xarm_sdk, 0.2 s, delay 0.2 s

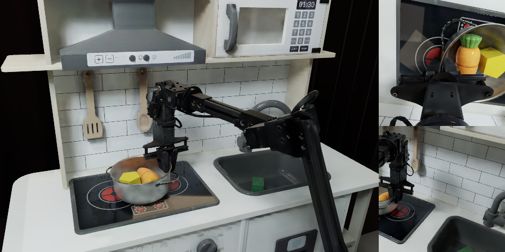R 371 112 56, -5 0 -100, -11 99 1, 6. Camera -194 333 385, 84 -40 -37, -42 -91 3
arm.set_servo_cartesian([371.3, 112.0, 55.7, 179.5, -2.6, -173.5])
arm.set_gripper_position(94)

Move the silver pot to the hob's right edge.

arm.set_servo_cartesian([354.0, 55.6, 67.8, 179.6, -0.2, -179.7])
arm.set_gripper_position(0)
